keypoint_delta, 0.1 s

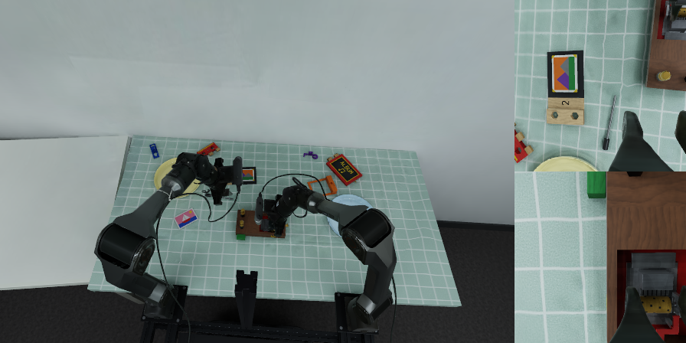R 74 980 399, -27 96 1, 7 1 100, 34. L -69 841 461, 34 92 21, 1 21 -98, 36. Camera 1025, 2 85 53, 100 -3 0

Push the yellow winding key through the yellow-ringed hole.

R504485502503501505502500496 L500500500500499504500501495
